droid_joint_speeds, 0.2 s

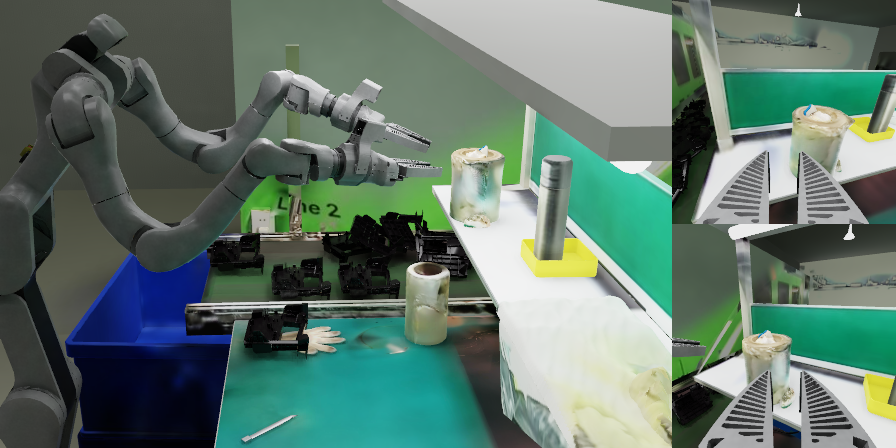R joints -30 -11 -1 -120 9 -59 23, 727 -111 533, 88 44 -19, 45 -89 0, 37. L joints 19 18 7 -116 -42 72 16, 747 122 529, 90 -28 -34, -29 -96 2, 38. Camera 440 -1764 1007, 5 94 -34, 100 -5 0

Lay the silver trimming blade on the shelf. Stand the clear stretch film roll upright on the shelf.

[-0.29, -0.26, 0.10, -0.17, 0.24, 0.01, 0.06, 0.69, 0.27, 0.03, -0.02, 0.03, 0.03, -0.21, -0.01, 0.64]
